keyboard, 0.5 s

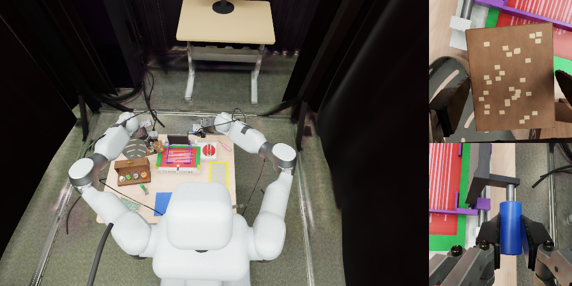R -99 1175 761, -53 79 32, 1 -38 93, 20. L -344 1242 693, 20 98 5, 32 -1 -95, 79. Camera 1366, 2 86 51, 100 -2 0

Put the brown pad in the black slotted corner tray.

R> a1 f4 s47 k5 x13 L> a61 f4 w18 q9 x12
